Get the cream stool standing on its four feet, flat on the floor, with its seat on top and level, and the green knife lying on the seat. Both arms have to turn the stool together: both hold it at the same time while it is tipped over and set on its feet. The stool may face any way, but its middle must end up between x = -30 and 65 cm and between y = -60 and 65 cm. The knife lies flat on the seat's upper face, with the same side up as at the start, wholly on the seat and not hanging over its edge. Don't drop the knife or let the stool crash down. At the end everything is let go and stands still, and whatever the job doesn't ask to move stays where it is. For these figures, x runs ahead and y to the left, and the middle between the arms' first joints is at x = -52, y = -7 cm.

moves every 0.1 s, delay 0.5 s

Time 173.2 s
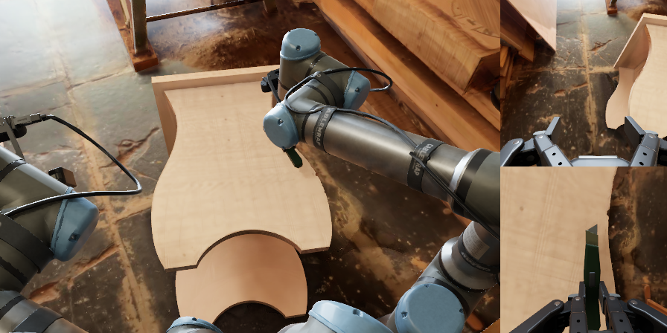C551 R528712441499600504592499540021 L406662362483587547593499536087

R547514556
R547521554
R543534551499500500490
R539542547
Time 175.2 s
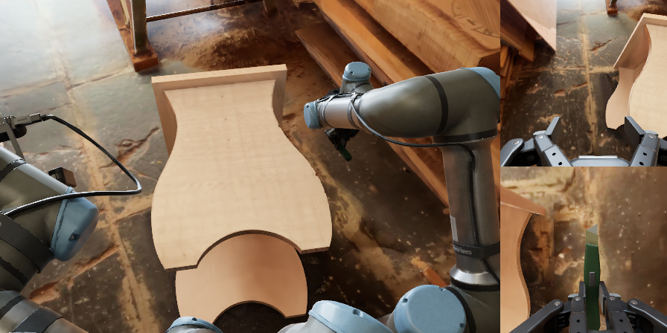C551 R577793500500600500592500539021 L406662362483587547593499536087

R500568499
R500559499
R500545500
R500537500
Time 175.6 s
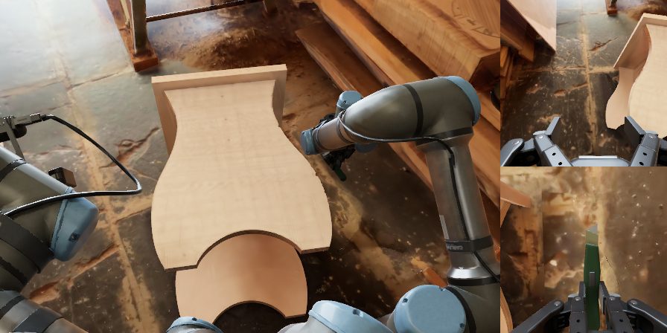C551 R577821500500600500592500539021 L406662362483587547593499536087

R500524500
R500517499
R500507500
R500503500
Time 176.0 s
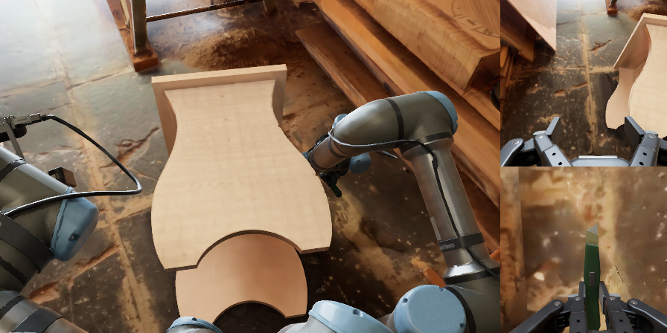C551 R577843500500600500592500539021 L406662362483587547593499536087

hold
hold
hold
R500502499
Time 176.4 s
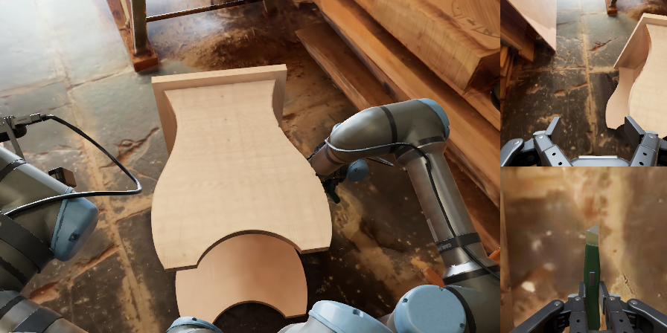C551 R577850500500600500592500539021 L406662362483587547593499536087

R500503499
R500503500
R500503500
R500503500
R500503500
R500503500
R500503500
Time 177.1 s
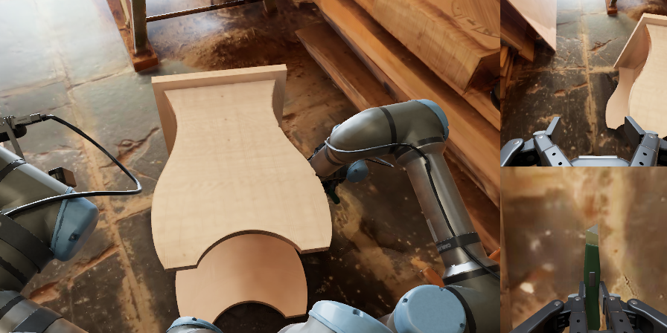C551 R577851500500600500592500539021 L406662362483587547593499536087

R500503500
R500503500
R500503500
R500503500
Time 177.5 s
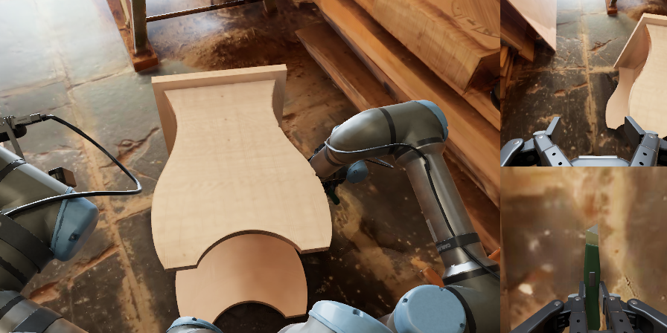C551 R577852500500600500592500539021 L406662362483587547593499536087

R500503500
R500503500
R500503500
R500503500
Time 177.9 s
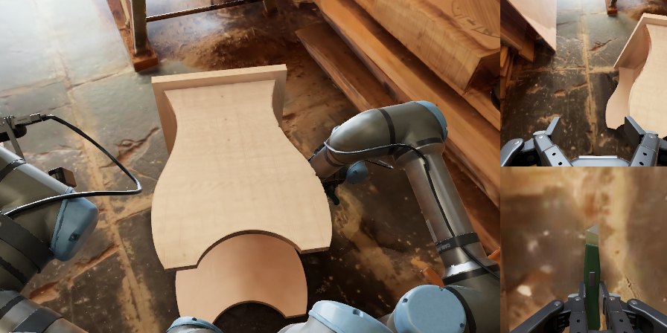C551 R577853500500600500592500539021 L406662362483587547593499536087

R500503500
R500500500
hold
R500499499
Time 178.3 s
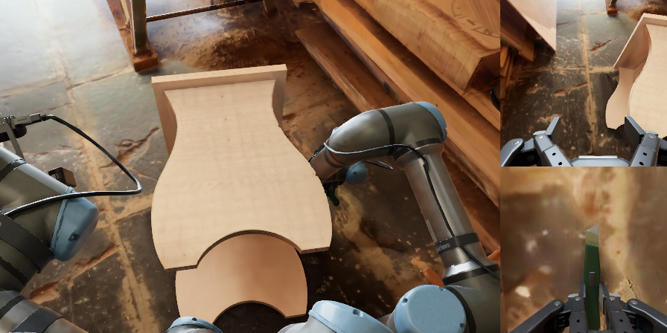C551 R577854500500600500592500539021 L406662362483587547593499536087

R500498499
R500497500
R500498500
R500498501
